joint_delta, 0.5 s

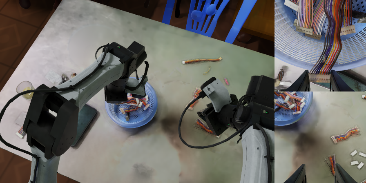R joints -18 69 59 -61 -30 -53, 261 -229 187, 43 38 -82, 65 -76 -2, 36. L joints -31 122 99 -75 -10 48, 339 59 79, -1 22 -98, -99 -17 -3, 27. Camera 0 -42 872, 42 2 -91, 4 -100 0

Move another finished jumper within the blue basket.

R500500500500500500501 L520480436650588511493
